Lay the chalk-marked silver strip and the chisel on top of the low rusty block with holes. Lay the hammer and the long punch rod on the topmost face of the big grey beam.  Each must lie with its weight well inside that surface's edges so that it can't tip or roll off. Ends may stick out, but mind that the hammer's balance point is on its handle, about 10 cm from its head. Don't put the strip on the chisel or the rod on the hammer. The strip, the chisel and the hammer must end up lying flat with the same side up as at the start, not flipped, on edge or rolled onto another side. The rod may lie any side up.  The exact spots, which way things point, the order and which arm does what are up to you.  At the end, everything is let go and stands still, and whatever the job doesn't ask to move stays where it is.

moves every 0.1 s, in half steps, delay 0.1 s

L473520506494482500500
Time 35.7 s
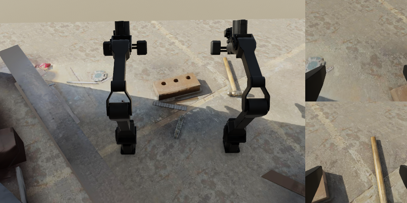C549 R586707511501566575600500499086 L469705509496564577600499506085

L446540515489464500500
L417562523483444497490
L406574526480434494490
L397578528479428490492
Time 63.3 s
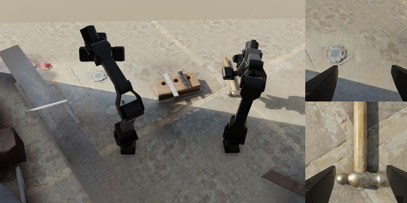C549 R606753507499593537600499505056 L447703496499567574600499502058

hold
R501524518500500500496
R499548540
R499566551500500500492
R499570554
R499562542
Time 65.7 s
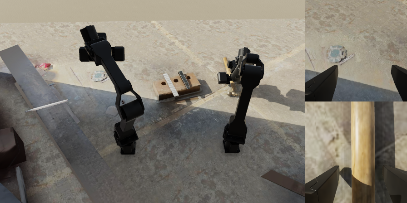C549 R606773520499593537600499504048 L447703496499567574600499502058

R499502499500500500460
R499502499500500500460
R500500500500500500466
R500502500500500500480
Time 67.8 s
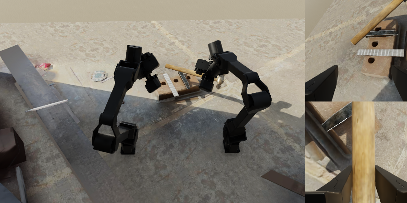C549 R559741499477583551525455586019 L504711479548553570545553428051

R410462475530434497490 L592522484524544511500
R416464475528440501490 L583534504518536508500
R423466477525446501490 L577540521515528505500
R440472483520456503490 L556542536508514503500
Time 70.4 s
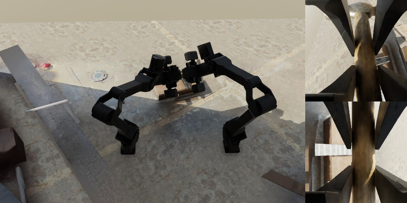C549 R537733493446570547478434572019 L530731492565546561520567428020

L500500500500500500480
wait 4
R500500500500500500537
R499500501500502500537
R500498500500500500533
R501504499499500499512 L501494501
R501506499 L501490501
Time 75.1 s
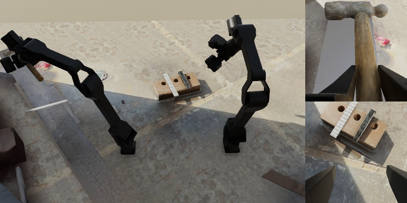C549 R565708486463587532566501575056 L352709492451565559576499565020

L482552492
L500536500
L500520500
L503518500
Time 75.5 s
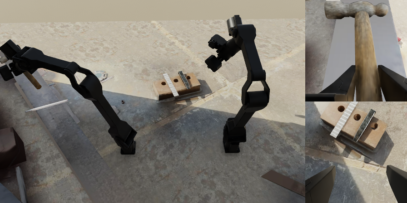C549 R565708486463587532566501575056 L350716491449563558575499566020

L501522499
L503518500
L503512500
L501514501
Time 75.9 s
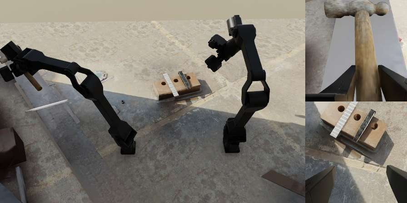C549 R565708486463587532566501575056 L350717491449563559575500566020

L501514501
L501512499
L501512499
L500508500
L501510501
L501508501
L501508501500500497527
L500506500500500497527
L513472490499500499525
L522434479500498500505
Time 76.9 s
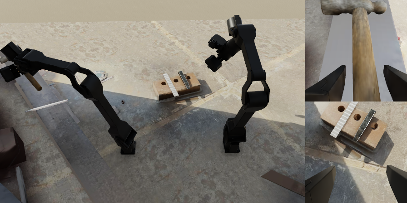C549 R565708486463587532566501575056 L351717491451564559576498565048

L559416475500498500506
L593414479501500501506
L599440486501500501511
L591460488501500501507
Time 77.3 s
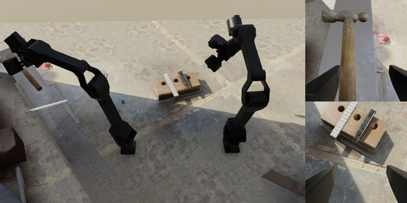C549 R565708486463587532566501575056 L368700487450564559576498566057

L551480493499500501505
L517490498
hold
hold
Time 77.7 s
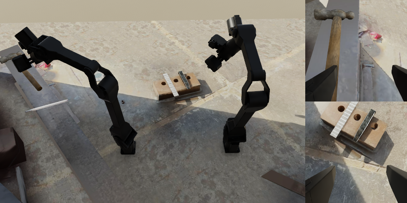C549 R565708486463587532566501575056 L372699486450564558575499566060

hold
hold
hold
hold
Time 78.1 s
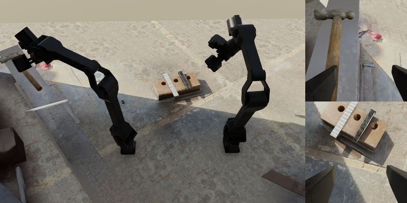C549 R565708486463587532566501575056 L372698486450564558575499566060

hold
hold
hold
hold
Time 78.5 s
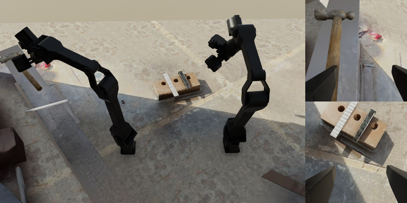C549 R565708486463587532566501575056 L372698486450564558575499566060

hold
hold
hold
hold
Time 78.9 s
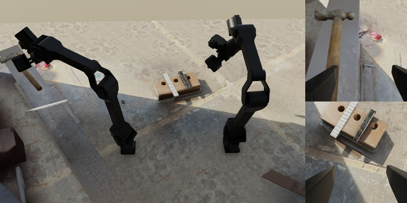C549 R565708486463587532566501575056 L372698486450564558575499566060

done
